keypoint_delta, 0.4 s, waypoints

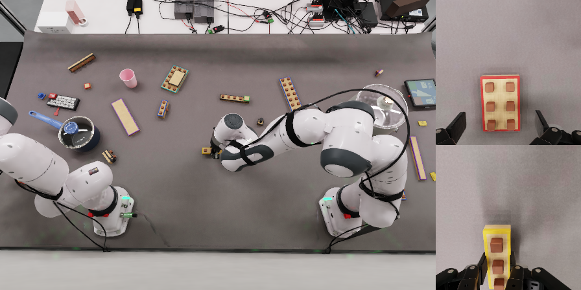R -40 1181 400, -26 97 0, -1 0 -100, 31. L -948 1154 293, 0 100 -1, 98 0 -20, 89. Camera 1214, -1 94 34, 100 1 0

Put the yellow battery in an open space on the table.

R497513498501500468501500530 L500500500500500500500500500
